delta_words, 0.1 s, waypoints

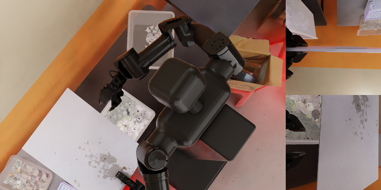R -173 1838 235, -37 77 -52, -81 0 58, 47. L -108 1829 -89, -80 -3 59, 2 -100 -2, 9. Camera 2018, 0 99 15, 100 0 0

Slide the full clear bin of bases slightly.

R near 2 tipaway 0 close 1 L away 1 tipaway 0 close 9
